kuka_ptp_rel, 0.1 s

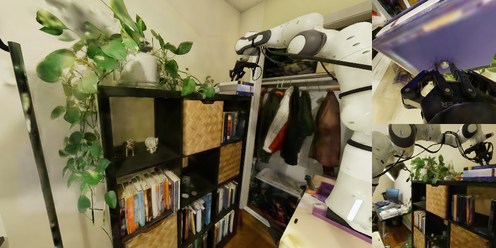R joints -18 22 -11 -60 5 113 -2, 709 -335 120, 45 -21 -87, 43 90 0, 38. Camera 66 683 -46, 77 -61 -19, -61 -79 2

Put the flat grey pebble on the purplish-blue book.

PTP_REL {A1 0.72, A2 -3.08, A3 -0.21, A4 -3.12, A5 -1.23, A6 0.55, A7 -0.46}
GRIP(37.3)
